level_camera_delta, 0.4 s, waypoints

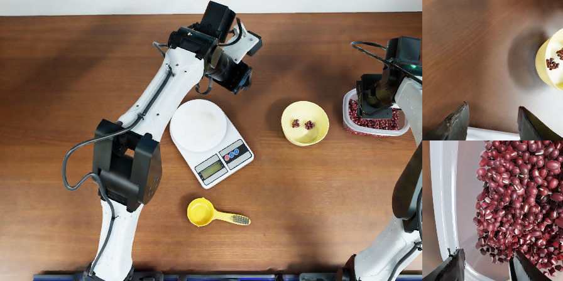R 365 830 406, 0 96 29, -1 29 -96, 32. L 63 768 434, 49 85 18, 70 -26 -66, 42. Camera 908, -1 94 34, 100 1 0

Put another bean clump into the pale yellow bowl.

R498536496492497502499 L500500500500500500501
